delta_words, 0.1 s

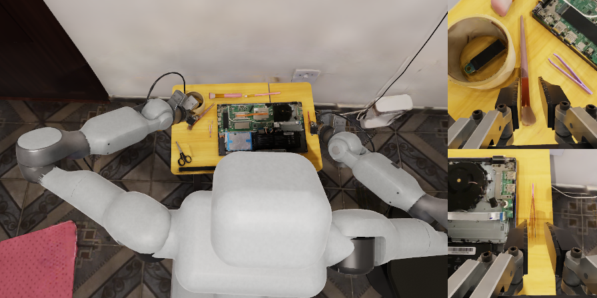R 356 1210 490, -3 82 57, 100 0 5, 20. L -112 1218 524, 31 89 34, 74 0 -67, 19. Camera 1285, 0 95 30, 100 0 0

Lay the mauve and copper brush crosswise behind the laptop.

R right 0 open 1 L left 1 down 15 tipaway 0 close 1
